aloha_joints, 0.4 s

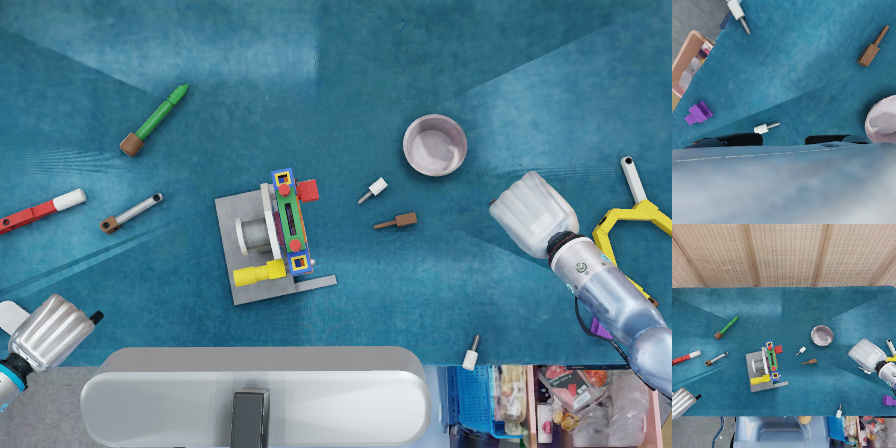R joints 20 -41 49 -112 -20 0 -87, 386 -293 230, -13 -6 -99, 73 67 -13, 35, tips -17 92 118, -34 117 143, -35 76 91, -47 74 74, -61 70 60. L joints 13 -67 -41 -85 -17 -39 -197, 231 378 80, -10 -8 -99, 74 -67 -2, 34, tips 9 93 120, 30 118 147, 31 83 91, 43 84 73, 56 79 58. Camera 235 -33 1152, 16 0 -99, 1 -100 0
[0.226, -1.170, -0.707, -1.489, -0.299, -0.683, -3.436, 0.33, 0.009, 0.093, 0.120, 0.030, 0.118, 0.147, 0.031, 0.083, 0.091, 0.043, 0.084, 0.073, 0.056, 0.079, 0.058, 0.357, -0.710, 0.851, -1.956, -0.341, 0.008, -1.518, 0.34, -0.017, 0.092, 0.118, -0.034, 0.117, 0.143, -0.035, 0.076, 0.091, -0.047, 0.074, 0.074, -0.061, 0.070, 0.060]

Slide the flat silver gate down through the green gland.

[0.231, -1.297, -0.660, -1.074, -0.308, -0.954, -3.502, 0.39, 0.009, 0.094, 0.120, 0.030, 0.118, 0.147, 0.031, 0.083, 0.091, 0.043, 0.084, 0.073, 0.056, 0.079, 0.058, 0.357, -0.710, 0.851, -1.956, -0.341, 0.008, -1.518, 0.39, -0.017, 0.092, 0.118, -0.034, 0.117, 0.143, -0.035, 0.076, 0.091, -0.047, 0.074, 0.074, -0.061, 0.070, 0.060]
